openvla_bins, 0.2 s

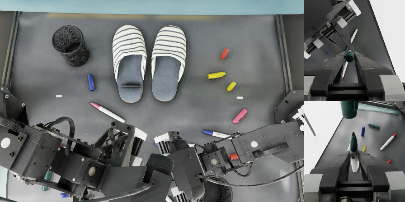R -14 165 540, -84 41 36, -32 -91 27, 10. L -23 138 433, 47 41 78, -36 90 -26, 12. Camera 784, -1 -28 -96

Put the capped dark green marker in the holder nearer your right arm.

127 128 126 128 127 129 0 128 129 132 128 128 128 0
